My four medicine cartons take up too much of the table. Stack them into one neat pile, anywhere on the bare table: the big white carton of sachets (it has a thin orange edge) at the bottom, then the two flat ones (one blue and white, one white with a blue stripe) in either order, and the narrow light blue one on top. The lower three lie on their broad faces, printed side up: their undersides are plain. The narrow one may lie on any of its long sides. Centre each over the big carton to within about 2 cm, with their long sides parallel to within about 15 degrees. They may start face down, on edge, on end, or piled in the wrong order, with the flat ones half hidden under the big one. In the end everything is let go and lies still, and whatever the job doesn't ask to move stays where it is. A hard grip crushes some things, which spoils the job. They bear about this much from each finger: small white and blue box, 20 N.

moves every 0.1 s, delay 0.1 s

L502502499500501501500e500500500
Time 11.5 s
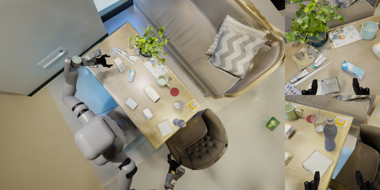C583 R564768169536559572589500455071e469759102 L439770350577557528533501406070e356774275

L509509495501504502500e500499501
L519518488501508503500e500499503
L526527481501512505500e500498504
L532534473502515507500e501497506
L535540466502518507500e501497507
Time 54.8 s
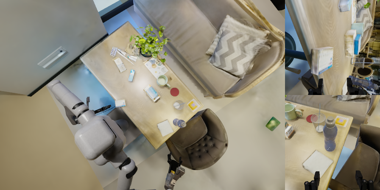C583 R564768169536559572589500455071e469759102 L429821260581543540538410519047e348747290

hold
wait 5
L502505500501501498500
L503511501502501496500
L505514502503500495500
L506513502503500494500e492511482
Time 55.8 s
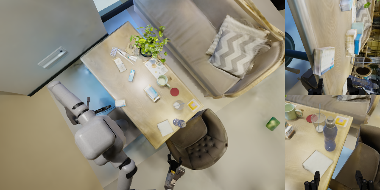C583 R564768169536559572589500455071e469759102 L429824260582540540536408518047e348749288

L506513502503501494500e491510480
L502516502503500496500
L501510501502500498500
L503509501502500497500
L505511502502500495500e494509481
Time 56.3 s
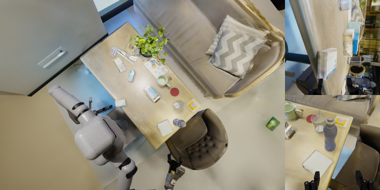C583 R564768169536559572589500455071e469759102 L431829261585532541529405514047e345754281

L506514502503500494500e493511476
L502516503503500496500
L503514502502500496500
L505513503503500495500e498512478
L504509502502500496500e495507478
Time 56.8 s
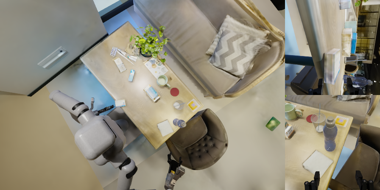C583 R564768169536559572589500455071e469759102 L434836261588522541520402510047e345760273

L504507504
L510504504
L514503506
L514501506e499503493
L512500505e498502491
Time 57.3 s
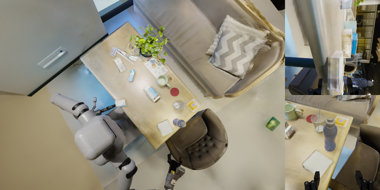C583 R564768169536559572589500455071e469759102 L438839263589520541518402509047e344763268

L508501505
L506496503500500500495
L505491501500500500495
L504488501501500500490
L502489501500500500490
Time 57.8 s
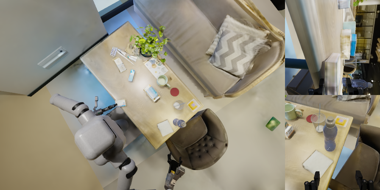C583 R564768169536559572589500455071e469759102 L442836265588520542518402509041e344762267

L501493501500500499490
L500498500500500500490
L500500500500500500490
L500500500500500500490
L500500500500500500490
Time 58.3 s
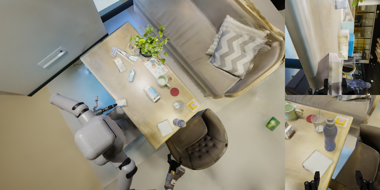C583 R564768169536559572589500455071e469759102 L442835265588520542518402509025e344761268

L500500500501500500490
L500500500500500500490
L500500500500500500495
L500500500500500500495
L500489500500500500495
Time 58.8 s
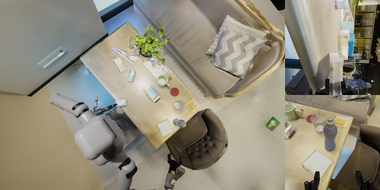C583 R564768169536559572589500455071e469759102 L442835266588520542518402509022e344760269

L500479500500500500505
L508477503501508501500
L515480506501516503500
L519478510502519504500
L520477510503519503500
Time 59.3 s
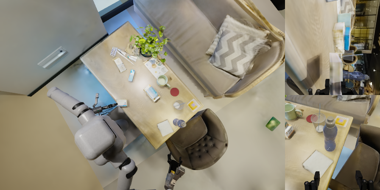C583 R564768169536559572589500455071e469759102 L445826267593523529523403506022e345752281

L520477509503518503500
L519477510502518504500
L519477510502519503500
L520477510503519503500
L520478510503518504500
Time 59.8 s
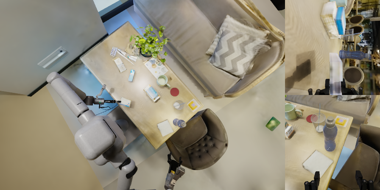C583 R564768169536559572589500455071e469759102 L455816271596530498529405495022e355733301

L520477510503519503500
L519477510503519503500
L519478511504518503500
L519478511504518503500
L519478513503518503500
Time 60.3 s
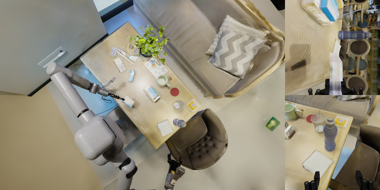C583 R564768169536559572589500455071e469759102 L463805275587537467532407482022e365715309

L520478513503518503500e494500496
L521478513504518503500e485518495
L516483511503509499500
L509492508502501497500
hold
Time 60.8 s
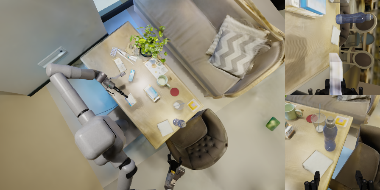C583 R564768169536559572589500455071e469759102 L471797280574542448531410471022e364715308

hold
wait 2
L501501505e499502499
L504502515501497500500e494508498
L508505528502493500500e488518495
L512505539502491500500e485528493
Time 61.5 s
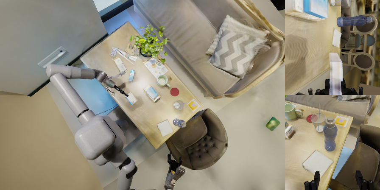C583 R564768169536559572589500455071e469759102 L472798284575543451532410470022e363719308

L516505545502490499500e487538492
L521505545501491498500e492547493
L526505540499493498500e501554495
L533504532497495498500e513556497
L540502521497498498500e525555501
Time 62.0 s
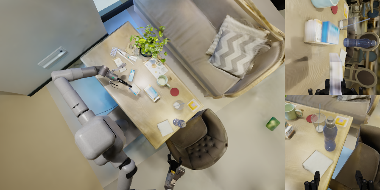C583 R564768169536559572589500455071e469759102 L481803306581544462537411475022e362742305

L547498510497502497500e536550503
L550494500497505497500e544543505
L551491493499508498500e549534506
L547488488500509498500e549524507
L541486487501509498500e544515506
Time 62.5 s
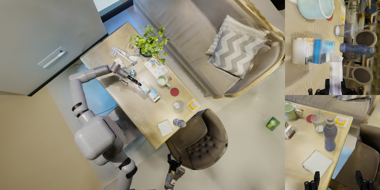C583 R564768169536559572589500455071e469759102 L501803307578542454534409475022e378761307

L531489488502507499500e535508504
L519492493501504499500e521504503
L508495497e509501501
L502499500
hold
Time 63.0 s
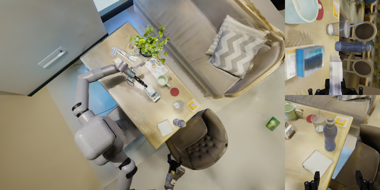C583 R564768169536559572589500455071e469759102 L512800303575542448531409471022e391765308

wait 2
L503505498499500498500
L506510497497500496500
L506513496496500495500
L506513497496499495500
L505509498496499497500e503499501
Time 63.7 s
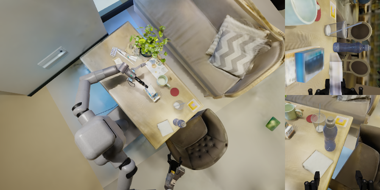C583 R564768169536559572589500455071e469759102 L514803302577536447525407473022e393769307

L505509498496499497500e503496503
L505512499497499496500
L506514498497499496500
L506514496496499495500
L504510497497499496500
